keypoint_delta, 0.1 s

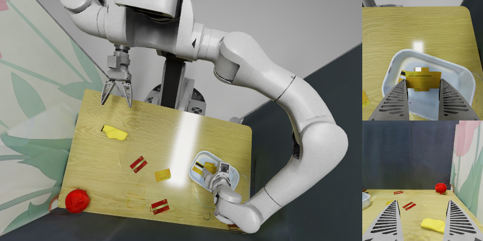R -303 777 231, -11 21 -97, -99 0 11, 119. L 158 893 -84, 5 98 19, 97 0 -23, 80. Base. Camera 993, 0 98 19, 100 0 0

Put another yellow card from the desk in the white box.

R500500500495500500504500499 L500545502496499502505499500 B500500500
